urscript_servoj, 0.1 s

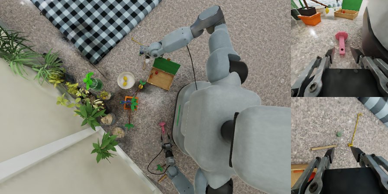R joints -60 27 -11 90 83 -36 37, 358 -488 97, 25 -26 -93, -9 -96 25, 53. L joints 90 -40 9 -70 -8 -45 23, 97 188 50, 28 -83 -49, -95 -32 1, 51. Camera 286 -44 1251, 2 -6 -100, -99 -15 -1
servoj([-1.0402, 0.4733, -0.1897, 1.5771, 1.4440, -0.6295, 0.6543]) # right
rq_move(122) # right
servoj([1.5668, -0.7051, 0.1538, -1.2155, -0.1440, -0.7899, 0.3985]) # left
rq_move(127) # left

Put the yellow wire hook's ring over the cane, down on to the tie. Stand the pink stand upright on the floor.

servoj([-1.0154, 0.5014, -0.2020, 1.5266, 1.4642, -0.6507, 0.6957]) # right
rq_move(121) # right
servoj([1.5774, -0.7139, 0.1313, -1.2153, -0.1413, -0.7883, 0.4093]) # left
